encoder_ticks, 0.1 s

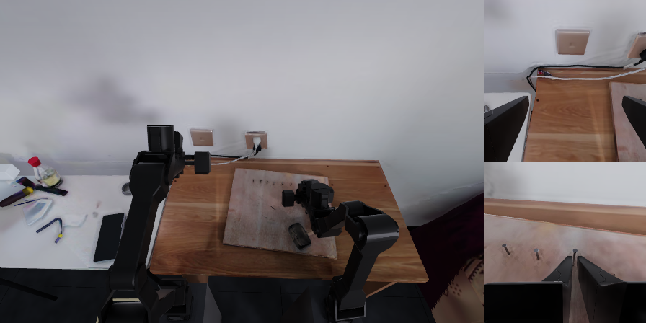R joints 8 107 28 53 1 1, 415 -177 30, 89 11 -44, 12 -99 0, 5. L joints 1 69 73 -45 1 0, 348 235 276, 75 0 -66, 0 -100 0, 86. Camera -118 47 838, 63 1 -77, 2 -100 0
2139,3262,2367,2646,2059,2055,5,2062,2838,2879,1539,2057,2053,86

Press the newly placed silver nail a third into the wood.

2137,3205,2393,2566,2055,2056,17,2062,2838,2879,1539,2057,2053,86
